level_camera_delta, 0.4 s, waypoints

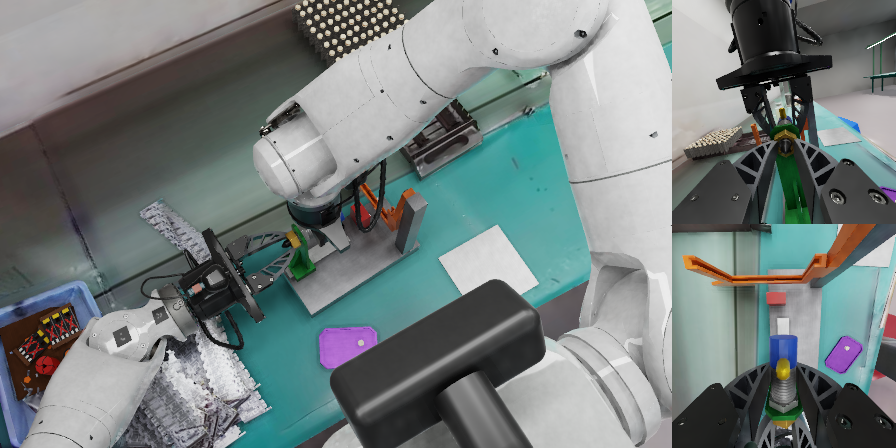R -32 918 343, 3 100 2, 54 0 -84, 24. L -70 916 318, 83 2 55, 54 18 -82, 25. Camera 1071, 0 93 36, 100 0 0

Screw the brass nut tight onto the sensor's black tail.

R499500499500500500489 L502498499521501513495
